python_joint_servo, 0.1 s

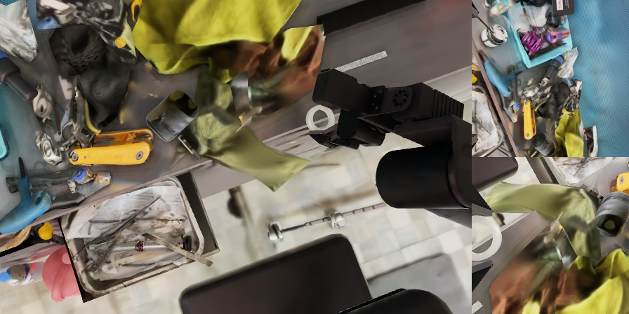R joints -7 -33 30 -140 47 88 84, 362 -155 80, 32 40 -86, 82 -57 4, 48. L joints 28 23 68 -155 0 75 -85, 255 437 250, 76 -29 -58, -37 -93 -2, 107. Camera 229 47 899, 15 -5 -99, -34 -94 0
right.servo_j([-0.127, -0.579, 0.529, -2.439, 0.822, 1.529, 1.465])
right.gripper.move(0.048)
left.servo_j([0.487, 0.409, 1.179, -2.698, 0.006, 1.301, -1.492])
left.gripper.move(0.107)

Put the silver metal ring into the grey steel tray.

right.servo_j([-0.141, -0.528, 0.626, -2.437, 0.888, 1.515, 1.475])
right.gripper.move(0.003)
